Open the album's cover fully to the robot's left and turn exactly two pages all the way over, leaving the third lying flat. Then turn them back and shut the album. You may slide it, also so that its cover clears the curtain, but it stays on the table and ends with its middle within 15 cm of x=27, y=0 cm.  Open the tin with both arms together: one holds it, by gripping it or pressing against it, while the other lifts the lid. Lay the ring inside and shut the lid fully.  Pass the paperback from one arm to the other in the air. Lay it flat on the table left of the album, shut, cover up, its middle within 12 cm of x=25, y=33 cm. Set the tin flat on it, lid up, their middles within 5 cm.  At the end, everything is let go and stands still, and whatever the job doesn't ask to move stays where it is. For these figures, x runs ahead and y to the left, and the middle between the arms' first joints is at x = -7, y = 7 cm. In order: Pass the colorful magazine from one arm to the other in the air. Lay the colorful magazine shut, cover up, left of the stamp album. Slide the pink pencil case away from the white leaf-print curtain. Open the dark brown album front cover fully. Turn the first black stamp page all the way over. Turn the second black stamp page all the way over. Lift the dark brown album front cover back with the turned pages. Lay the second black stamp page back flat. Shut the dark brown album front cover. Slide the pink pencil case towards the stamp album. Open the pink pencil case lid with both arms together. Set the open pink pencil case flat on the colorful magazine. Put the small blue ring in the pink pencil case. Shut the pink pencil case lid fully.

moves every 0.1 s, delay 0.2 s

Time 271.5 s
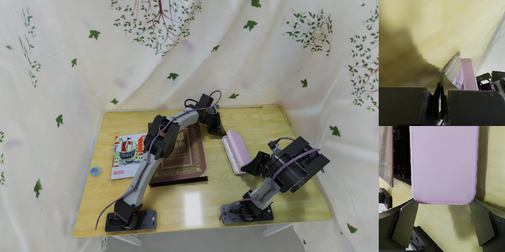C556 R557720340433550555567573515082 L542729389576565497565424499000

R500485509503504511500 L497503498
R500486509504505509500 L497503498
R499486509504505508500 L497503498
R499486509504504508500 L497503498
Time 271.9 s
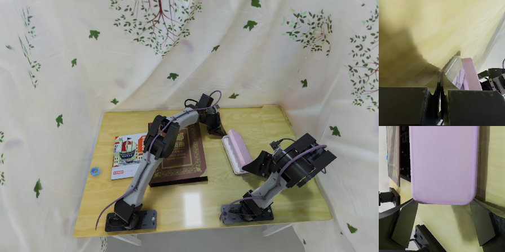C556 R557719340430546554561578513083 L542729389576565497565424499000

R499486509504505508500 L497503498
R499486509504505508500 L497503498
R499486509504504508500 L497503498
R499486509504505508500 L497503498
R499486509504505508500 L497503498
R499486509504504508500 L497503498
R499486509504504508500 L497503498
R499486509504505508500 L497503498
R499486509504505507500 L497503498
R499486509504505507500 L497503498
R498485508504504508500 L497503498
R498484508504504509500 L497503498
R498483508503504512500 L497503498
R498481508502504514500 L497503498
R499480508501504517500 L497503498
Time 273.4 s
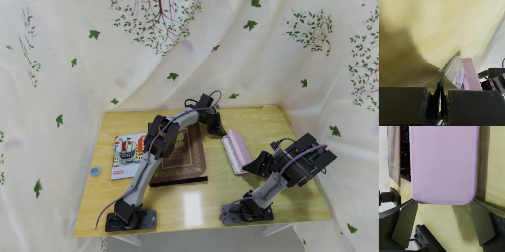C556 R557719340429545554561579513083 L542729389576565497565424499000

R500480508500505519500 L497503498
R501480509499505520500 L497503498
R502481509499506520506 L497503498
R502483509499506518500 L497503498
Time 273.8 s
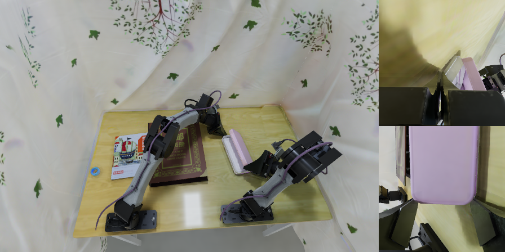C556 R558719340425540553553584512083 L542729389576565497565424499000

R502484509500506516500 L497503498
R501485509501506513500 L497503498
R500485509501505510500 L497503498
R500486509502505509500 L497503498
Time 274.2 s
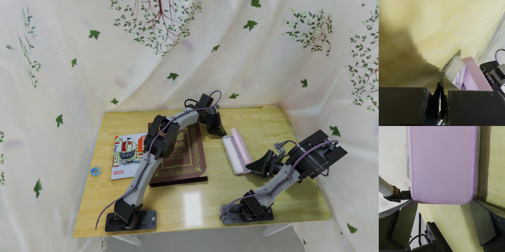C556 R559718340422533552544589509084 L542729389576565497565424499000

R500486509502505508500 L497503498
R500486509502505508500 L497503498
R499486509502505508500 L497503498
R499486509502505508500 L497503498
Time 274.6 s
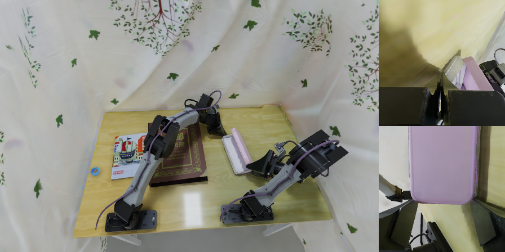C556 R559718340421532552543590509084 L542729389576565497565424499000

R499486509502505508500 L497503498
R499486509502505508500 L497503498
R499486509502505508500 L497503498
R500486509502505508500 L497503498
R500486509502505508500 L497503498
R500486509502505508500 L497503498
R500486509502505508500 L497503498498500502500
R500486508502505508500 L497503497498500502500
R500487508502505508500 L496504498497500502500
R500488507502505507500 L495504499497500502500
R500489506502505508508 L495504501497500502500
R501491505501505508500 L494504502497500503500
R501491504501505508500 L493504505497500502500
R501492504501505507500 L493505509
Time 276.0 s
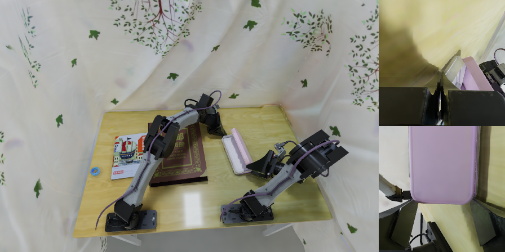C556 R559718340421532553543590509083 L542729389575566497566425500000

R501492504501504506500 L492507513
R501493503501504506500 L491508517
R500493503501504506500 L490508520
R500492503501503506500 L488506522
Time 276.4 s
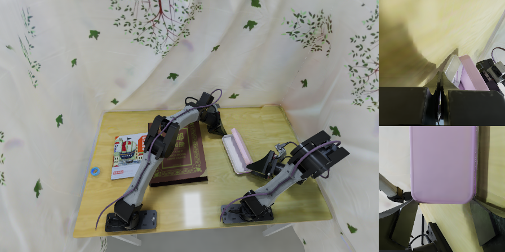C556 R560718340421531554541591509083 L542727388575566494566425501000

R500493503501503505500 L486504523502498502500
R500492503501503505500 L485502524503497502500
R500492503501503505500 L485502525504497501500
R499492502500502505500 L484503526504496501500
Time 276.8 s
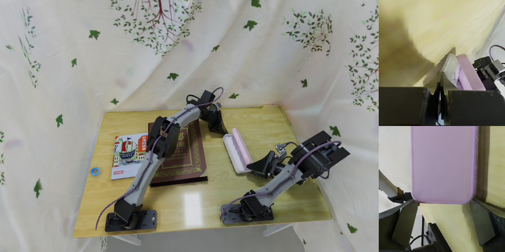C556 R560718340422530555541591509082 L543726389575566491566425501000

R499492501499502505500 L484507526504496502500
R499492501499501504500 L483510525504495502500
R499492500498501504500 L483512525505495502500
R499492500498501504500 L483513525505495502500
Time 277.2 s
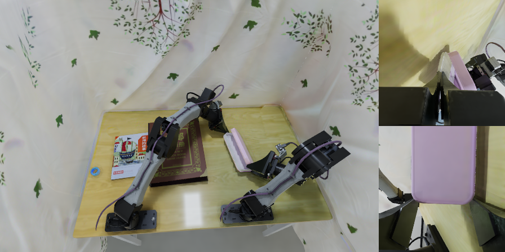C556 R560718341422528556540591511082 L544723389575565490565424501000

R498492500498501504500 L483513525505495502500
R498493500498501504500 L483513525505495503500
R498495499498501503514 L485513524505495503500
R498497498 L488511520505496503500
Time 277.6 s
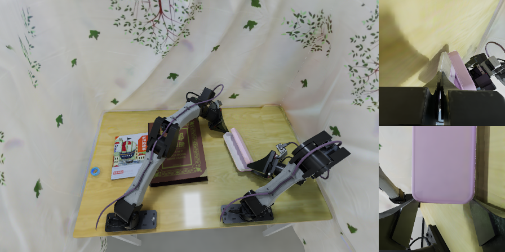C556 R560717341422527557539591510082 L543723390576564489565424501000

R498500496498498500496 L491505518505496502500
R499502496 L494499517506496502500
R499503496 L496498514506497502500
R499503496 L499498510505498501500
